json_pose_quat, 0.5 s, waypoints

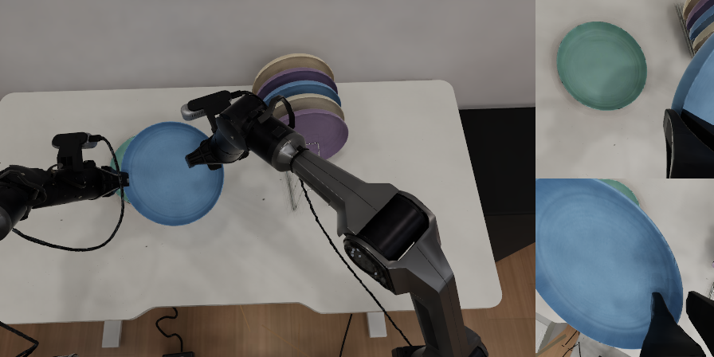R 377 51 237, 21 26 -94, 43 -89 -15, 26. L 349 240 212, 43 -42 -80, -17 -91 39, 3. Camera -9 -33 994, 41 -1 -91, -4 -100 -1
{"right": {"position": [0.377, 0.051, 0.237], "rotation": [0.107, -0.963, -0.207, -0.134], "gripper": 0.026}, "left": {"position": [0.349, 0.240, 0.212], "rotation": [0.213, 0.948, -0.038, 0.234], "gripper": 0.003}}

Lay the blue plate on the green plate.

{"right": {"position": [0.376, -0.029, 0.260], "rotation": [0.080, -0.925, -0.262, -0.263], "gripper": 0.030}, "left": {"position": [0.378, 0.274, 0.161], "rotation": [0.204, 0.966, 0.038, 0.156], "gripper": 0.000}}
